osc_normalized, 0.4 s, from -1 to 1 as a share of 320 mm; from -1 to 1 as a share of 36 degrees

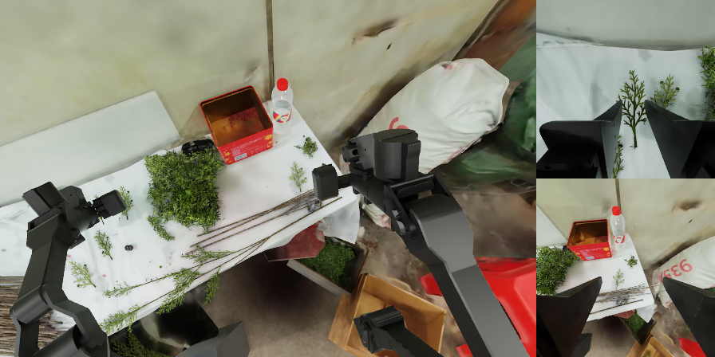R 354 -235 276, 74 -3 -67, -3 -100 1, 86. L 504 412 57, 53 13 -84, 23 -97 0, 29. Camera 149 -3 769, 40 -11 -91, -28 -96 0

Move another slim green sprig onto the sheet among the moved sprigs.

[0.000, 0.000, 0.000, 0.000, 0.000, 0.000, -1.00, 0.001, -0.003, -0.055, 0.000, 0.000, 0.000, 0.42]
